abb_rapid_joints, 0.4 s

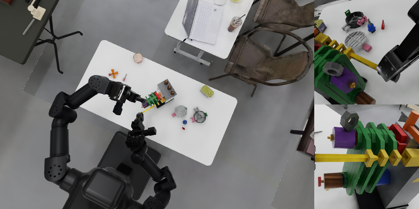R joints -14 -18 60 -119 -80 -21 -69, 413 44 201, 75 25 -61, -38 -59 -71, 16. L joints -64 39 -57 -78 -32 -58 -51, 506 70 290, 18 -61 -77, 11 79 -60, 66. Camera 423 -72 1383, 9 4 -100, 45 -89 0
T_ROB_R: MoveAbsJ [-13.9,-17.7,60.4,-118.7,-79.9,-21.1,-69.4], vmax, fine, tool0;
T_ROB_R: g_MoveTo 15.8;
T_ROB_L: MoveAbsJ [-63.9,38.7,-56.7,-77.7,-32.1,-58.1,-50.7], vmax, fine, tool0;
T_ROB_L: g_MoveTo 65.7;

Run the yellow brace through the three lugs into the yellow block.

T_ROB_R: MoveAbsJ [-16.1,-19.3,60.8,-118.2,-82.4,-22.2,-68.6], vmax, fine, tool0;
T_ROB_R: g_MoveTo 0.1;
T_ROB_L: g_MoveTo 66.4;
